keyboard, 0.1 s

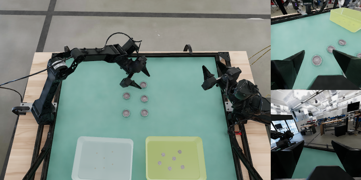R 328 807 484, -45 -1 89, 87 22 44, 80. L 29 955 483, 69 58 -44, -52 -3 -85, 80. Camera 1017, -1 91 41, 100 1 0

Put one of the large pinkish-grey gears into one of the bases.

R> a8 r4 s4 i1 q2 l4
